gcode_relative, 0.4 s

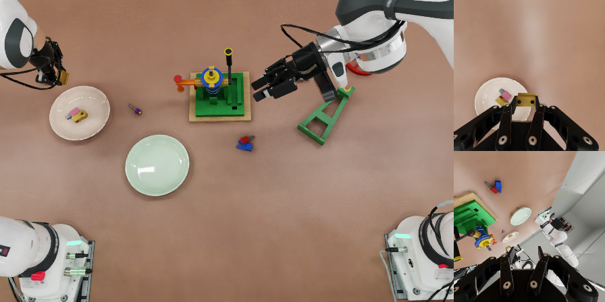R 352 -55 283, -29 86 -41, -82 0 57, 60. L 522 548 105, 3 3 -100, 99 -13 3, 45. Camera -66 13 1039, 33 1 -94, -2 -100 -2

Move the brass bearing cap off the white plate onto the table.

T1 G91 G1 X0.0 Y0.0 Z0.0 A0.0 B0.0 C0.0 S59.6
T2 G91 G1 X64.1 Y-13.9 Z-38.1 A6.1 B-0.6 C-14.4 S5.0
